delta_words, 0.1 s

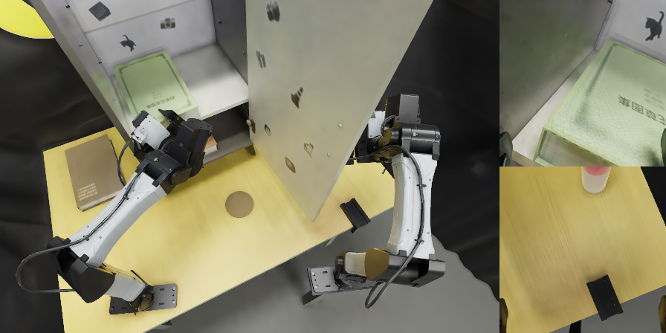R 297 669 425, -5 89 45, 100 2 7, 98. L -268 596 461, -68 15 72, 64 -35 68, 96. Camera 971, -1 87 50, 100 2 0

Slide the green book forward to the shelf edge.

R right 0 open 1 L left 7 up 4 away 18 tipaway 1 tipright 2 close 1
